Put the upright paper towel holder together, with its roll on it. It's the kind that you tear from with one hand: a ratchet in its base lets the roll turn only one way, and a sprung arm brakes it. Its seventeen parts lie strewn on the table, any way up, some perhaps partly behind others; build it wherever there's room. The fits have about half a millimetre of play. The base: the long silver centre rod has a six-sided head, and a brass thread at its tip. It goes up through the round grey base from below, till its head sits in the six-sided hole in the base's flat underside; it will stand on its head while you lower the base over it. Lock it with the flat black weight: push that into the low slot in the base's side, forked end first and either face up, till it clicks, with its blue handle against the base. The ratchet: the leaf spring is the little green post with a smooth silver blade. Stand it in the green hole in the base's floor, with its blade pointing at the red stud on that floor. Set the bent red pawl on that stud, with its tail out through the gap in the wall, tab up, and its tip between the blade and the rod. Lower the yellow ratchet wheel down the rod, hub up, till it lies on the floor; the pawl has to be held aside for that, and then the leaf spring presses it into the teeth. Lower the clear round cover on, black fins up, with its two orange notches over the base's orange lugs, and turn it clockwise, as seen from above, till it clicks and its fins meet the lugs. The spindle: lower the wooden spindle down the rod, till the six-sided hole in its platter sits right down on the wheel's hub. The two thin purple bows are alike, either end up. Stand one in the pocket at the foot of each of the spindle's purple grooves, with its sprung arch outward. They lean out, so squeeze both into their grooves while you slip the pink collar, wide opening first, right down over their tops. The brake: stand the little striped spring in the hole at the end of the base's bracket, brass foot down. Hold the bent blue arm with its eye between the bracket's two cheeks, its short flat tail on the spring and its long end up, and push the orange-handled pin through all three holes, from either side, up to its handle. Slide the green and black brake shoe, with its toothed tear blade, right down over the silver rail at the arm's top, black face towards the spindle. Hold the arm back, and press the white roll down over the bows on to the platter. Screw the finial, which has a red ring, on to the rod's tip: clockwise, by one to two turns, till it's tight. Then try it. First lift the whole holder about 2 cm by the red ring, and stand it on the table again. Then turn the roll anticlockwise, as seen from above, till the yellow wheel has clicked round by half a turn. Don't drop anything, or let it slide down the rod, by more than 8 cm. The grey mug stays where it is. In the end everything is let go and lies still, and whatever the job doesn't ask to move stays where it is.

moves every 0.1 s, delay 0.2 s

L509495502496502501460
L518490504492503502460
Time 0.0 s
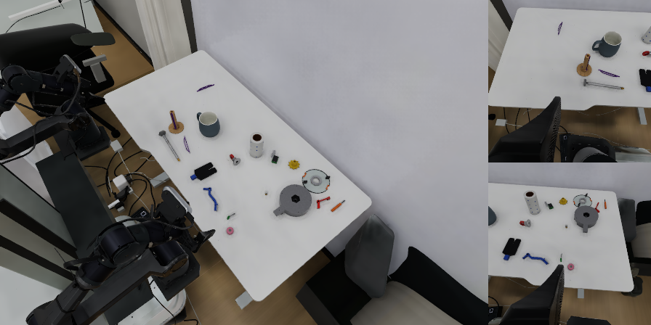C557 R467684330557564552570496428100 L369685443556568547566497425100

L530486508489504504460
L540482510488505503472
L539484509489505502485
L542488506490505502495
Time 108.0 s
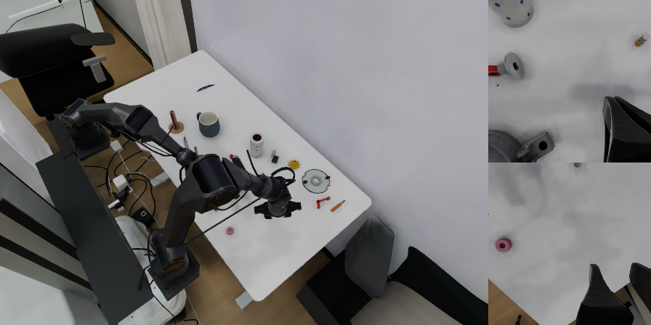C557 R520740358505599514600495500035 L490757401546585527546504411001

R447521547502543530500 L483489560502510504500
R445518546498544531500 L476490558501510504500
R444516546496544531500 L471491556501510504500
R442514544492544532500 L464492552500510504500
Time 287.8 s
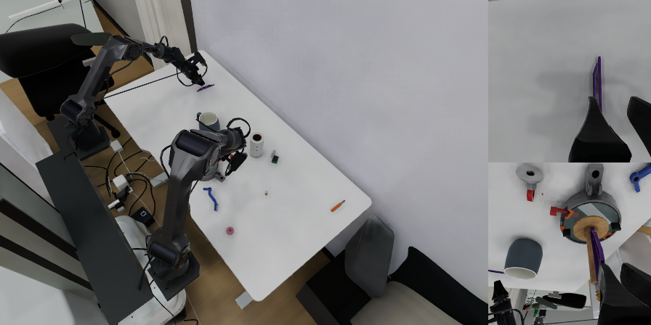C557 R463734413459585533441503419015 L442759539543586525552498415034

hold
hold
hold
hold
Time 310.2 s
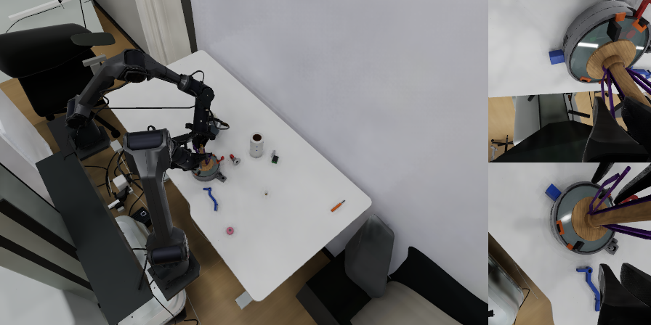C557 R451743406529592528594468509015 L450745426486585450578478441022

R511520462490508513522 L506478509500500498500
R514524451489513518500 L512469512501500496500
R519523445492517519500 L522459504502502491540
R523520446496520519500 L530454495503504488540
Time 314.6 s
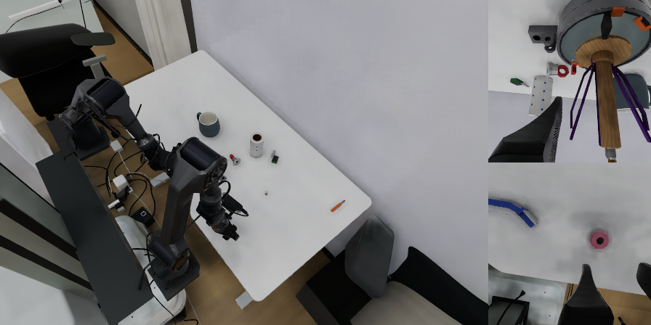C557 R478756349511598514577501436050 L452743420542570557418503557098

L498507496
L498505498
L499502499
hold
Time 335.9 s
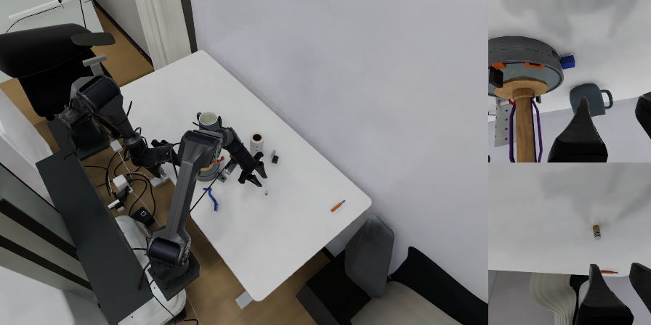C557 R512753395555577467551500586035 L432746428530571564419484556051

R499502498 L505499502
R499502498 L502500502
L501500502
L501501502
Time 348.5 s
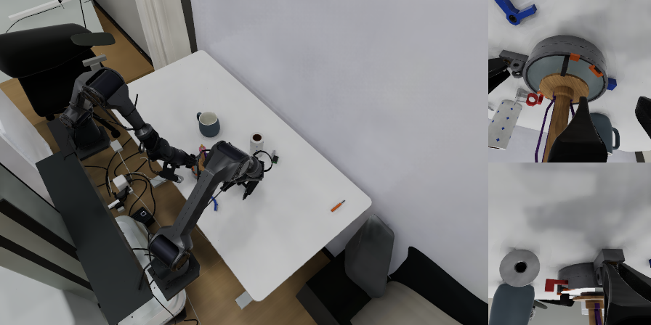C557 R473766408448579534448503414009 L440752419526588540407511536051

R498500499
R498500499
hold
hold
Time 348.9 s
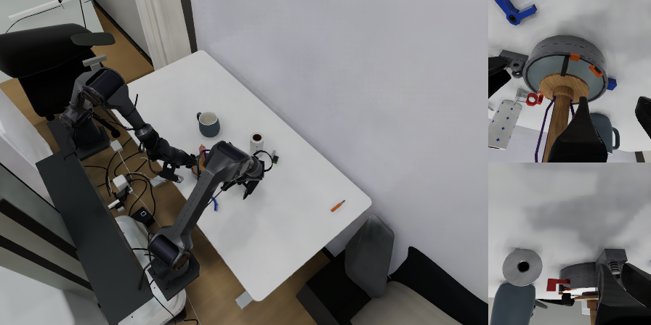C557 R474766408448578534448503414017 L440752419526588540407511536051

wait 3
R502495498 L489505505502500503500
R506490496 L479511510503500506500
R510483491500498499500 L463518518505499511500
R514475488501495497500 L453523523507499515500
R508475484504484492514 L452523523507499515500
R500478482506473487514 L456520521507500514500
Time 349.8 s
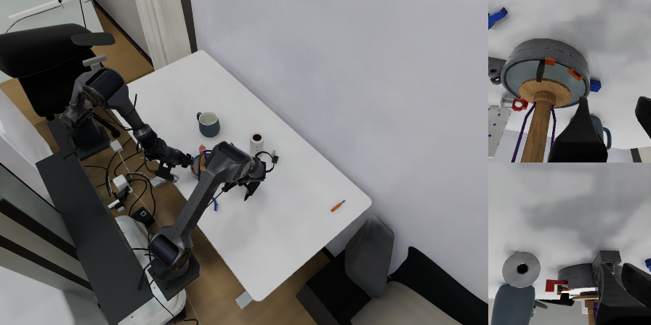C557 R476765406448579533449502414017 L431756423518588544407501536051

R490487478508459482508 L472513514504500509500
R485494476510451479500 L486508508503500505500
R484497478512445477500 L494505504
R488498480513443477500 L496504503
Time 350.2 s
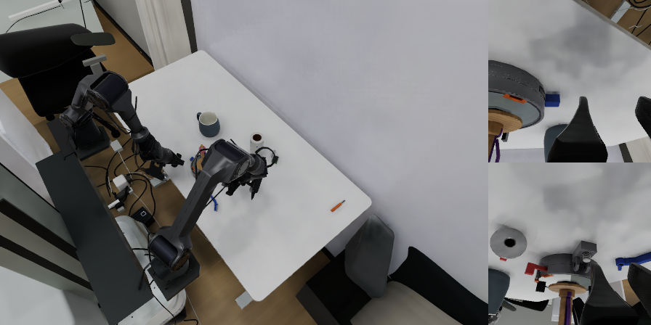C557 R474761398450584520483513402031 L421760428508588548407490535051

R492496483513442479500 L496504503
R495494485513442480500 L497503503
R497493488513441482500 L497503502
R498492490513441483500 L498501502
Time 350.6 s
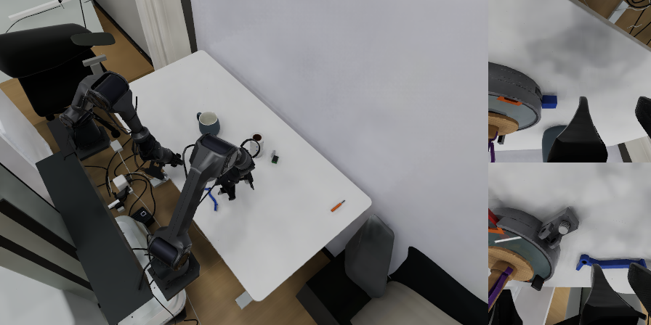C557 R469762390461592502547522414031 L420760428508587548407489535051

R499491493513440485500 L499500501
R499490495512440486500
R499489498512440487500
R499488500511440488500
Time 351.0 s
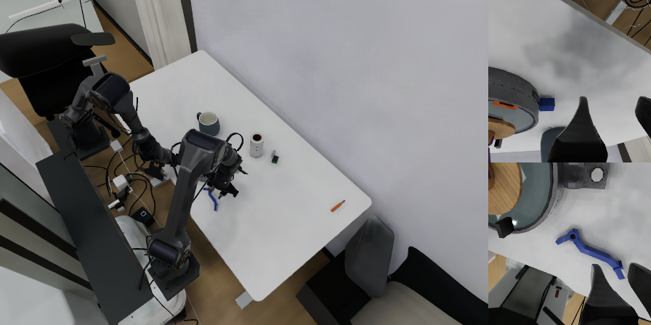C557 R467761385476597493591520464031 L420761428507587548407488535051

R498487503511440489500
R498486505510440489500
R497486507509448491500
R497487508508456493500
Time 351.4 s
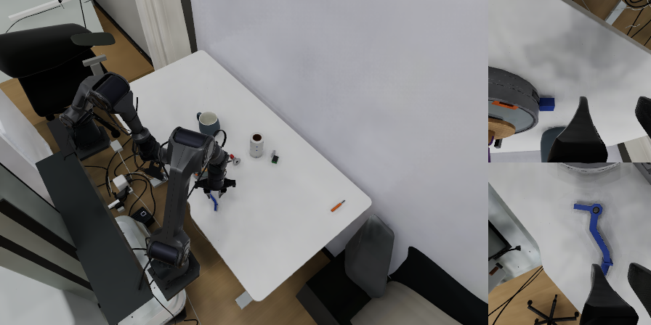C557 R466759383491599490595512528031 L420761428507587548407488535051

R499490509507473495500
R501492508505485497500
R501493507504494498500
R501493507504497499500
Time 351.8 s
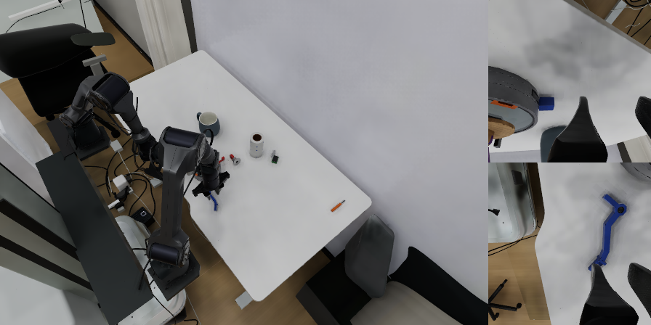C557 R465758383498600493579506561031 L420760429507587549407488535051

R501493507504497499500
R501493507504498499500
R500494506503498499500
R500496504
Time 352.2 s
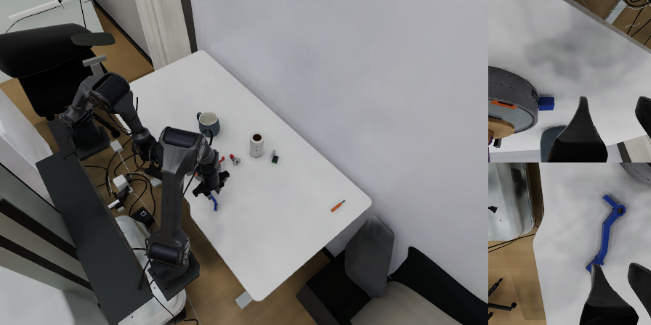C557 R465757384499600494578504562031 L420760429507587549407488535051

R500498502
hold
hold
hold
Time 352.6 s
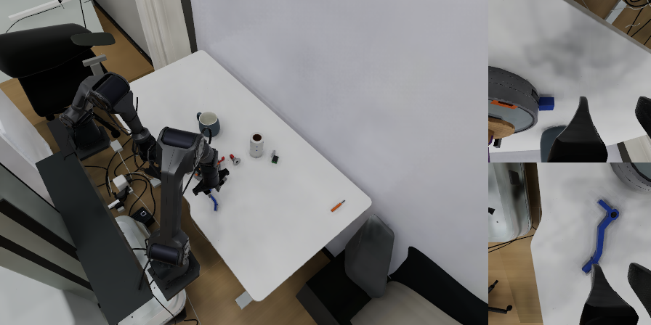C557 R465756385499600496577503563031 L420760429507587549407488535051

R498507502
R496514504
R495522506
R495525507
R497522508501502500500
R498519507
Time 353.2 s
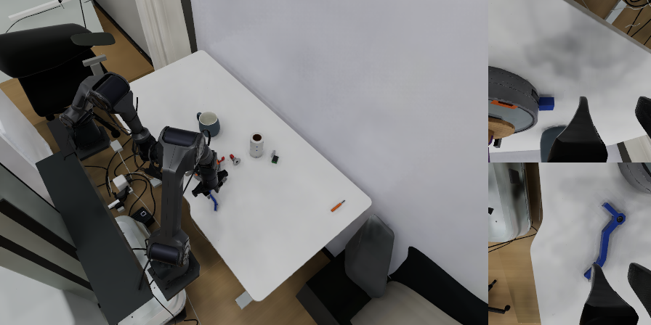C557 R464761385499600495576504565031 L420760429507587549407488535051

R499516506
R499514505
R500513504
R500511503
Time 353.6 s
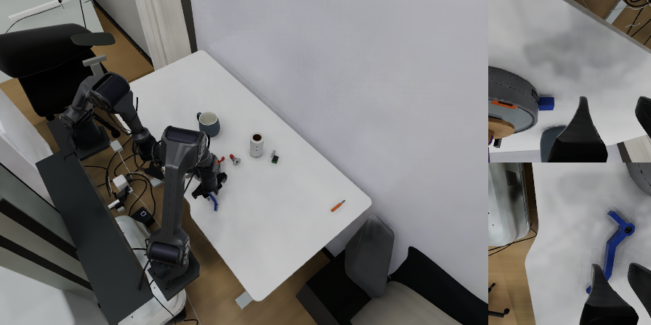C557 R463766386499600496577503564031 L420760429507587549407488535051

R500510503
R501510503
R501510503
R501508503
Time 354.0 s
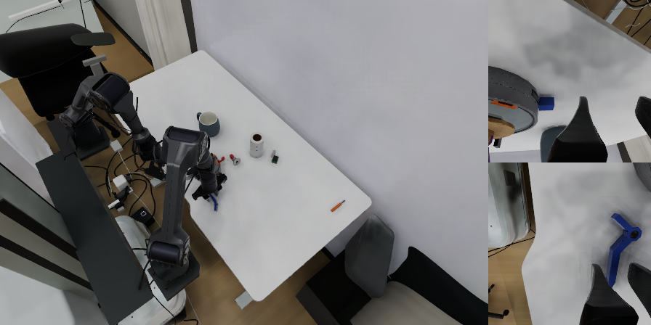C557 R463769386499600496577503564031 L420760429507587549407488535051

R501505503
R501504503
R501503503
R501503502
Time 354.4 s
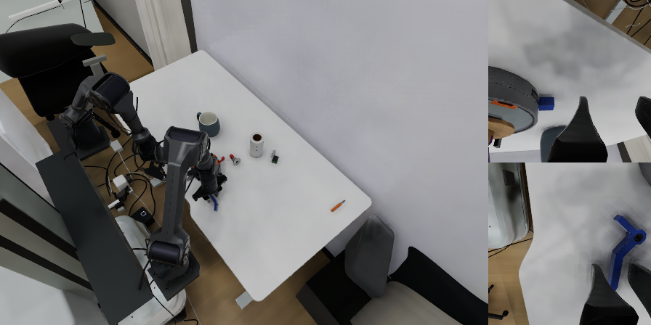C557 R463770386499600496577503564031 L420760429507587549407488535051

R501503502
R501502502
hold
hold
hold
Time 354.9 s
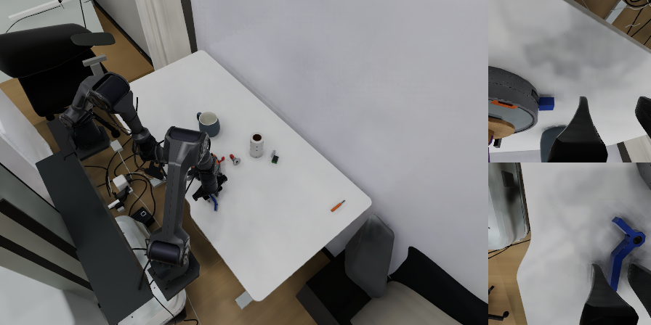C557 R463771387499600497577503563031 L420760429507587549407488535051

hold
R500500499500500501468
R500500499500500500468
R499500500500500500482
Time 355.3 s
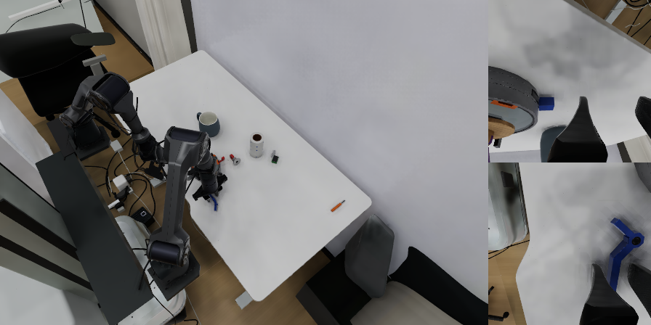C557 R463771387499600497577503563017 L420760429507587549407488535051

R499500500500500500493
R500500499500500500493
R500500499500500500493
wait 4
R500492498500501501493
R501485498499503501493
R502476498499513502493
R504471499500524504493
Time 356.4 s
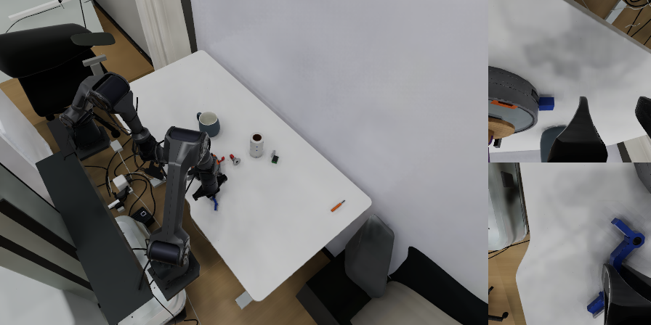C557 R463770388499600498577502563007 L420760429507587549407488535051

R506470498500539508493 L509489501500495496484
R507472498501550510493 L517478503500490491484
R506473501501557513493 L528459504499483485491
R505473503501560515493 L538445504498478480500
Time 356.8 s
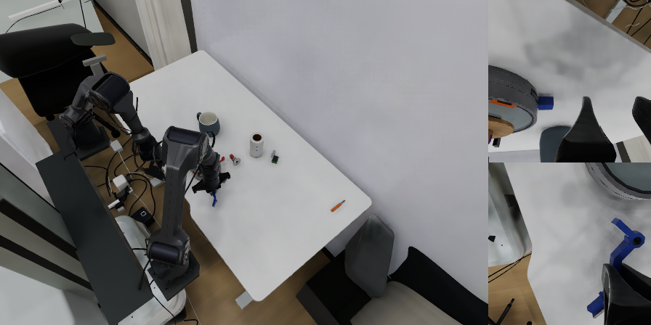C557 R465761389493600501594506534007 L420759429507587550406489532037

R505471507502560517493 L538435505496474478500
R505469510503559518493 L533431506495472477500
R506466514504558520493 L525429507493470479500
R507464516504557522493 L520429507491470480500
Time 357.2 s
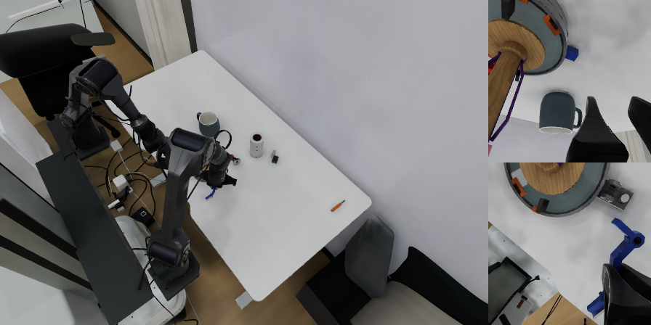C557 R467752391482598512593521470007 L431741431513585551401510508036

R510461519506557524493 L512442503486466484500
R511459520507556525493 L506455499482463487500
R515455522508555527493 L503477489474457492500
R518452523510554528493 L503492481469453495500
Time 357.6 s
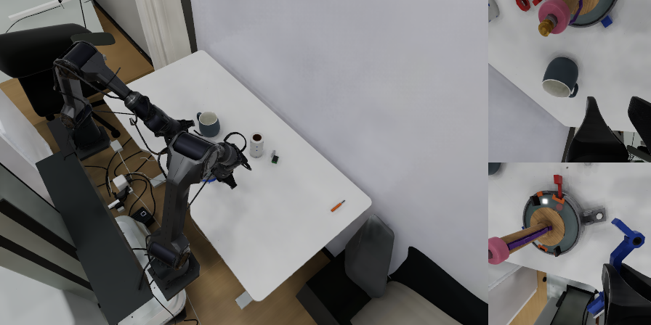C557 R471741398475591532550540423007 L435722434511588546408527471036

R523448524512552530493 L510498473464451497500
R526445523514550530493 L517498468461450498500
R525450520513542527493 L529493467459451498500
R522455516512535524493 L537486467459452497500
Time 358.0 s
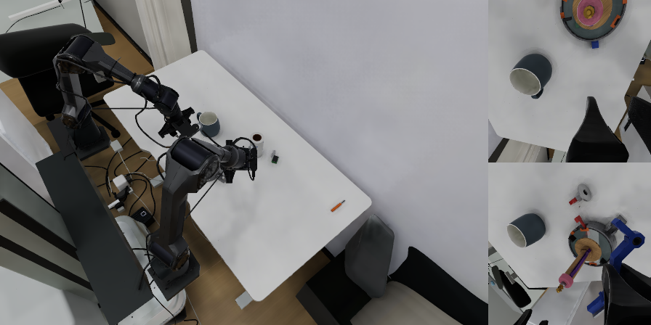C557 R479727405477579556485554417007 L437721427498599514439510421036

R512471510508521515493 L548474471458454495500
R505483505505510508493 L555466475458455494500
R499491502503503504493 L560457484458458493500
R498494501502500502493 L562452492460461492500
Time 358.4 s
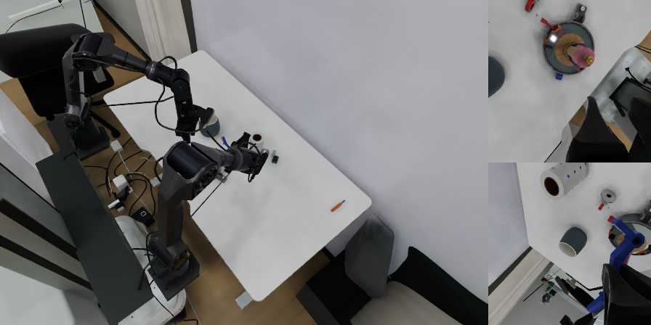C557 R485717409483570569452555432007 L449716419505595470487470405036

R498494501502500502493 L554454499466469492500
R498493501 L545458502473476492500
R499494501 L528472502483486494500
R499496501 L516483499492493496500
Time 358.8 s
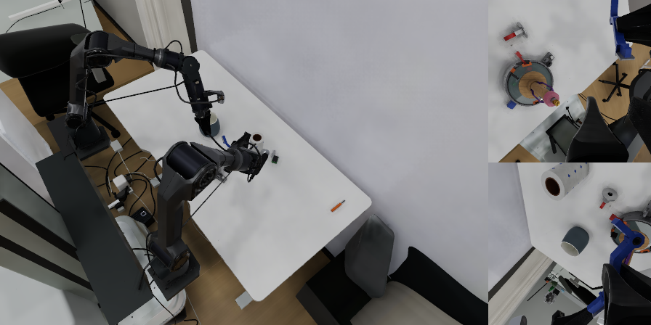C557 R485717409482570570451555432007 L466704418529577443519437425036

L509491498497497498500
L506493499
L506493499
L506493499
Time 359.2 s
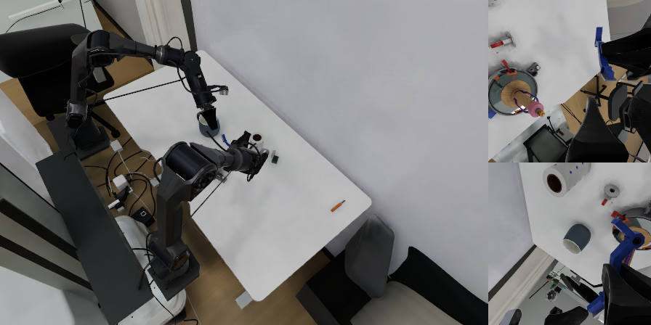C557 R485716410481569570450555433007 L469701418534572440522432430036

L505494499
L503497499
L501499499
hold
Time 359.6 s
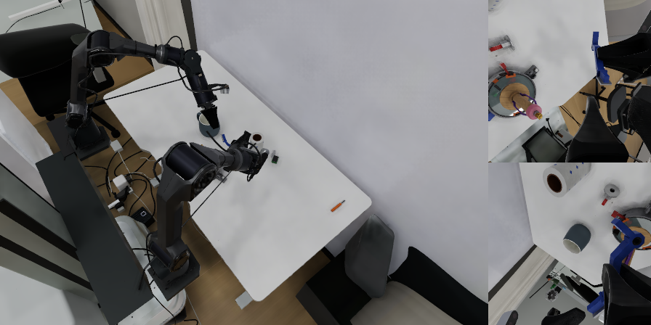C557 R485716410481569570450555433007 L470700419535572440521431431036

hold
L505503497
L509506494
L513510491499501500500
L514512491
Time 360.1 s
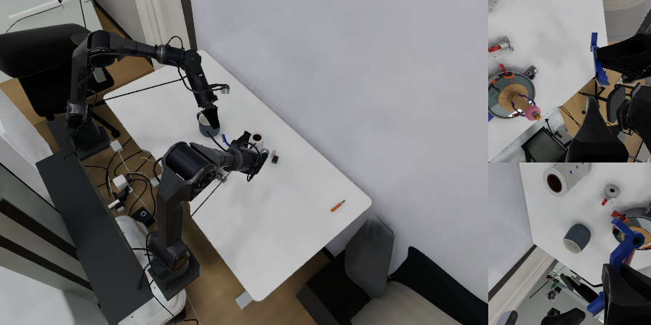C557 R485716410481569570450555433007 L471700418535571439521431431036

L513510493
L510509494
L509507495
L508506495
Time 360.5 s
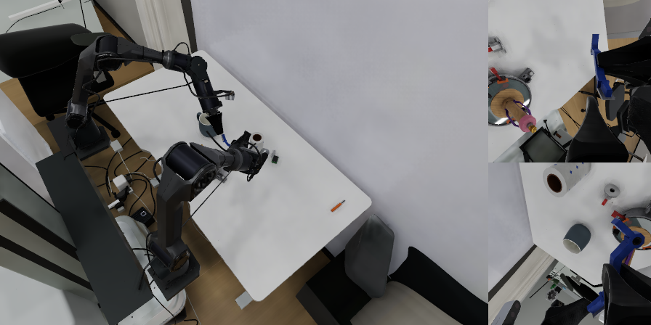C557 R485716410481569570450555433007 L474704414533571438521430432036

L508506496
L506504498
L506504498
L506504498
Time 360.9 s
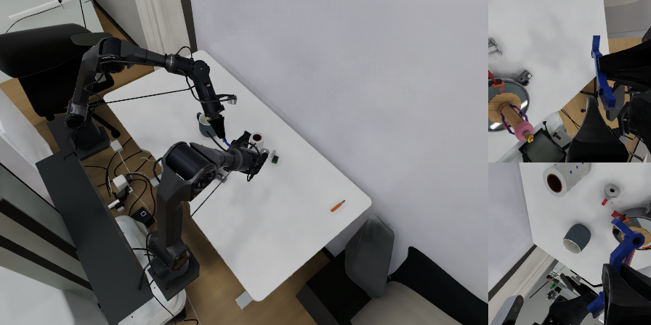C557 R485716410481569570450555433007 L476706412533571437521430432036

L506504498
L504503499
L503501500
L503500501
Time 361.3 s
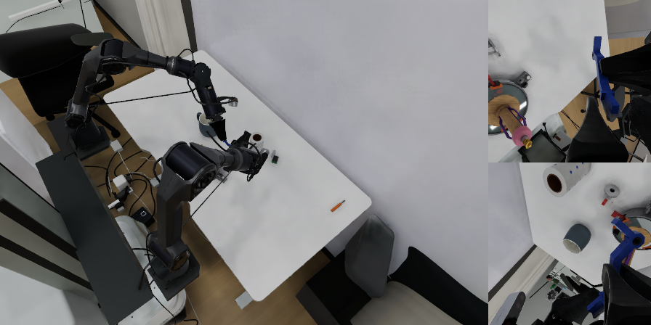C557 R485716410481569570450555433007 L476708411533571437521430432036

L503500502
L503500502
L502501501
hold
hold
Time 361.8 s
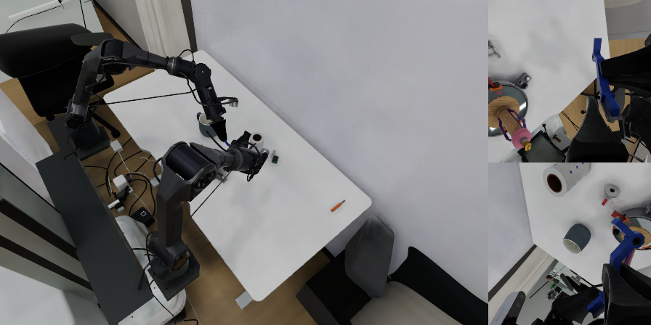C557 R485716410481569570450555433007 L477708411534571438521430431036

hold
L500500500500501500464
L500500500500501500464
L500500500500501500478
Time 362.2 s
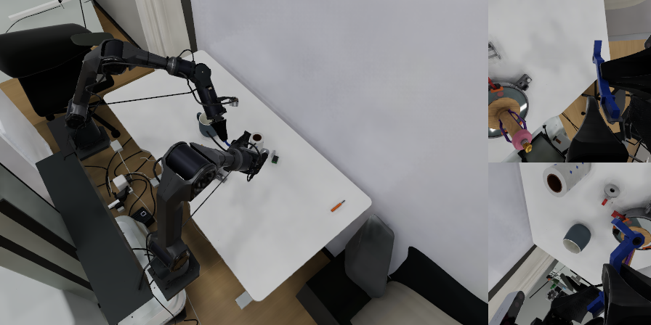C557 R485716410481569570450555433007 L477708412534571438521430431022

L500499499500500499487
L500499500500500499487
L500499500500500499487
hold
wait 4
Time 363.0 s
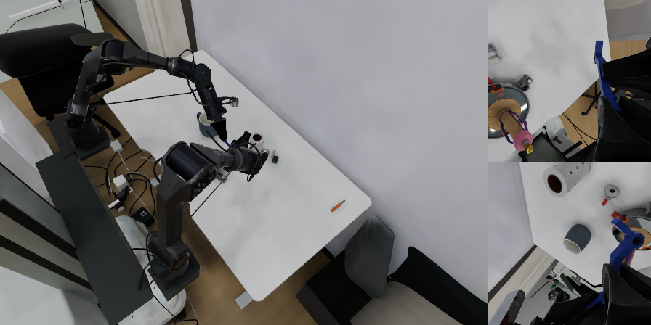C557 R485716410482569570450555433007 L477708412534571439521430431013

hold
hold
R500500500500500500514
R500500500500500500514
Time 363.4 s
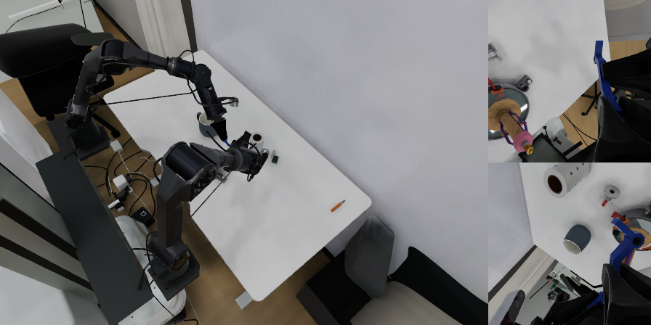C557 R485716409482569570451555433007 L477708412535571438520430431013

R500500500501500500511
hold
hold
hold
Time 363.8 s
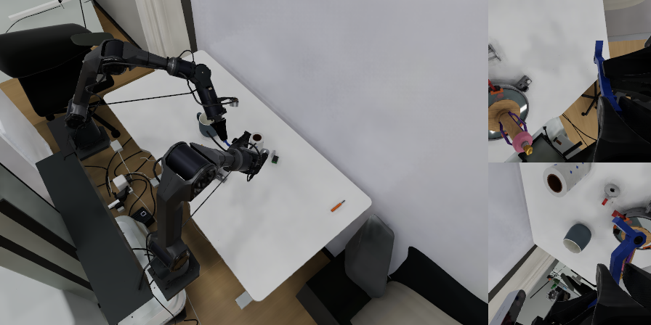C557 R485715410482568571450556434020 L477708412535571438520430431013

R500502498
R500501499
hold
hold
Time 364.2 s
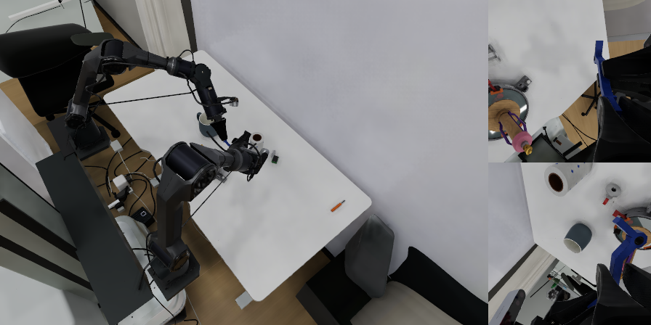C557 R485716410481568571450556433020 L477708412535571438520430431013

hold
R502496495
R503492491
R507487484499500499500
R510484479499498498500
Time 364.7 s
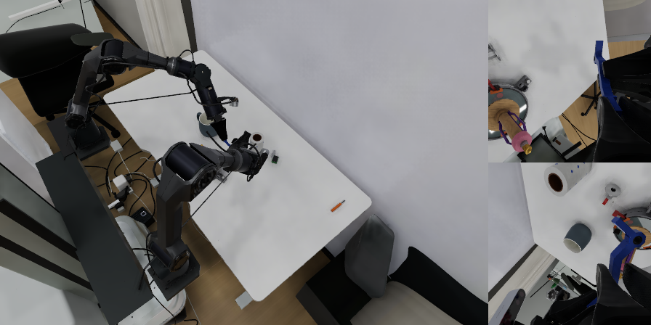C557 R485715409482568571450556434020 L477708412535571438520430432013

R522491480497495494513 L495510498505507500490
R533500483495492489513 L490521495511513501490
R548512490494488483507 L484537494520523501490
R558523494492486478500 L479550494525531503490
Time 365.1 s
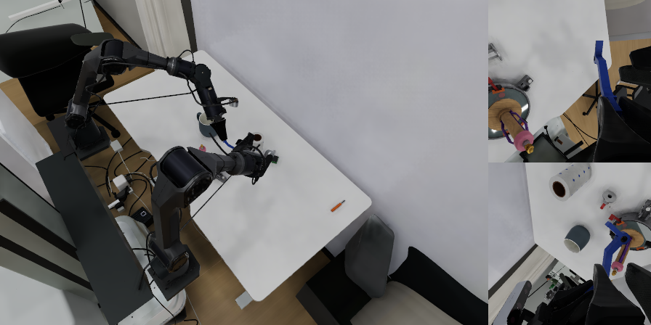C557 R491711403483570569456558431032 L476709412533573440517433428013

R563531493491484477500 L476558498530537504490
R565533491490484476500 L474560503532540505490
R567533488489484476500 L477556509533541504490
R568533486489485476500 L481551513533541504490
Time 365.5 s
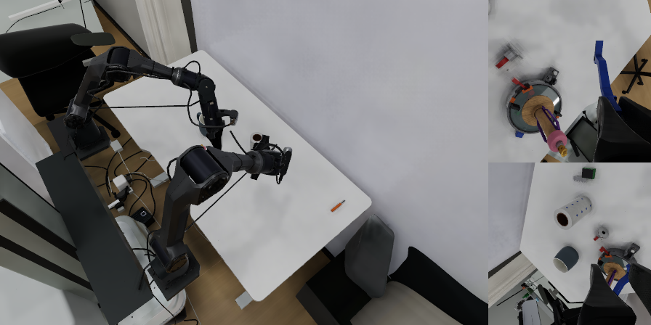C557 R509719401489578562481559422033 L470725410511590458488459410013

R567533483489485477500 L487540515528535504490
R567533481488485477500 L490532515524530504490
R566532478488485477500 L494520511514518503490
R565532476487485478500 L496512507507509502490
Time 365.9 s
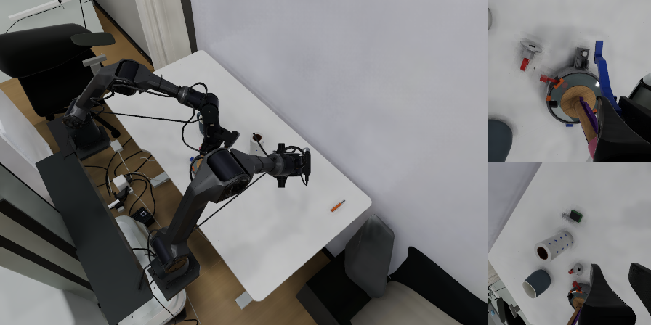C557 R529730397497586552508552415033 L465738414497599487452487413013

R564532473487484479500 L498507504502504502490
R564531471486484479500 L498505502
R563531468486484480500 L498505502
R563530466485485480500 L498505502
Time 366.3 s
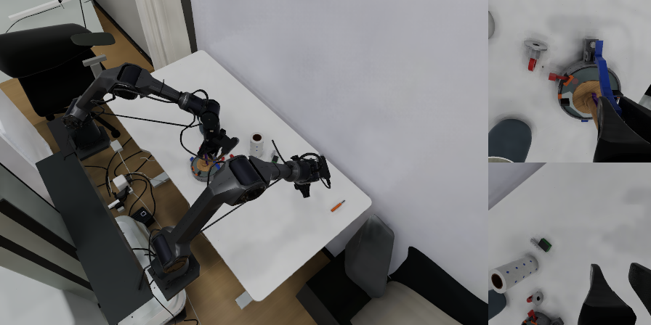C557 R547741389507591541533536413033 L464740415496600493446492416013

R561529464485485481500 L498505501
R559529463485485481500 L498503501
R550524467487487483500 L499501501
R543519471488489485500
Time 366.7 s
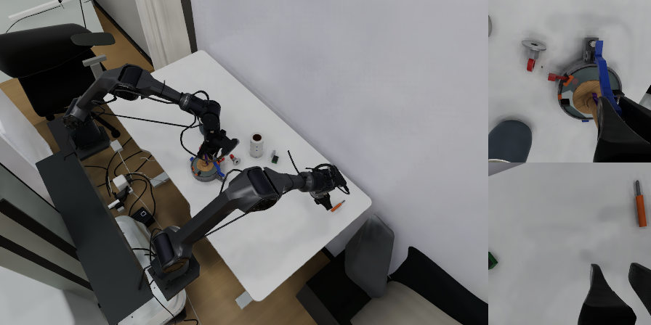C557 R565752379518594529553516417033 L464741415494600493445491417013

R528510483492493490500
R518502492496496493500
R511498498499498496500
R509497500500499496500
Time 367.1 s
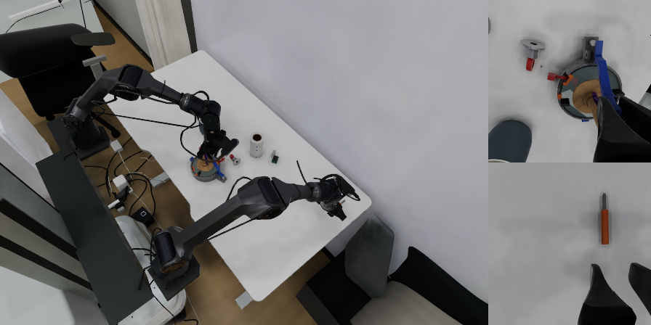C557 R573758371524595522562503421033 L464741415494600493445491417013

R509497499500500497500
R508498499500500497500
R507498499
R504499499
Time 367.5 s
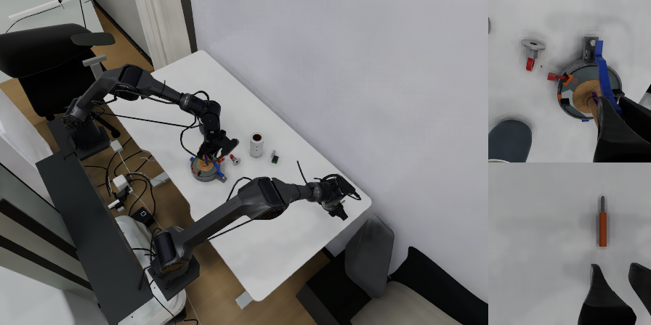C557 R574757372525594522563502422033 L464741415494600493445491417013

R503499499
hold
hold
hold
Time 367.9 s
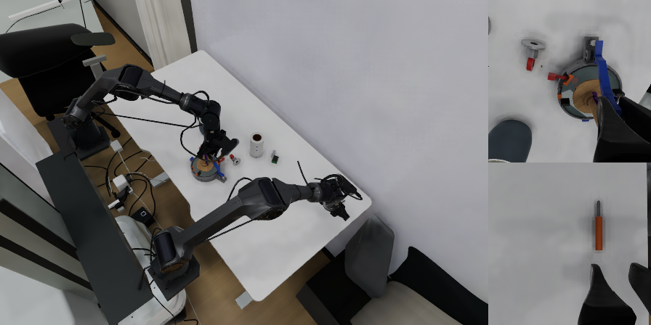C557 R576757371527594522563501422033 L464741415494600493445491417013

hold
R503507505
R507514509
R509520511
R506522512
R503520511
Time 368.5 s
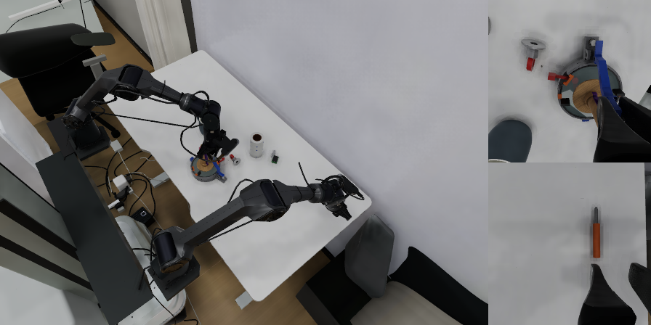C557 R579760373529593523563499422033 L464741415494600493445491417013

R499514508
R498511507
R498509507
R499509507
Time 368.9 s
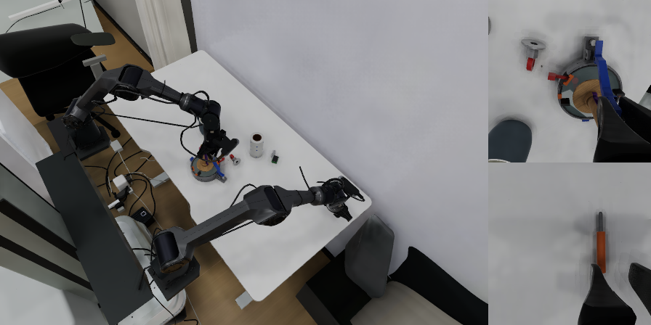C557 R581766375528593522563500422033 L464741415494600493445491417013

R498509505
R497508504
R497508505
R497508505
